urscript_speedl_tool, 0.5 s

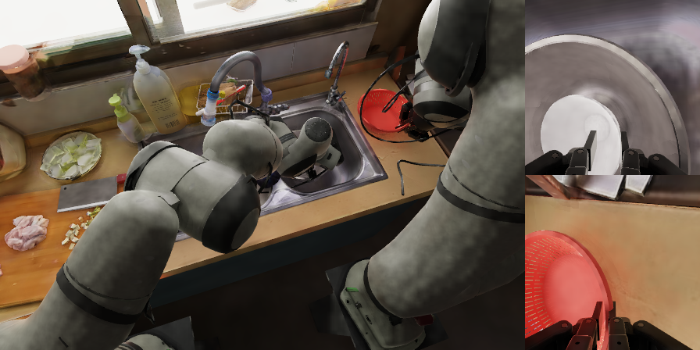R 458 758 578, -10 91 40, 45 40 -80, 10. L 161 915 526, 7 97 25, 24 22 -94, 29. Camera 978, 0 88 47, 100 0 0

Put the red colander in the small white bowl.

speedl(in_tool([0.001, -0.004, -0.004, 0.00, 0.00, -0.01]), a=5) # right
rq_move(255) # right
speedl(in_tool([-0.001, 0.000, -0.005, 0.00, 0.00, 0.00]), a=5) # left
rq_move(173) # left
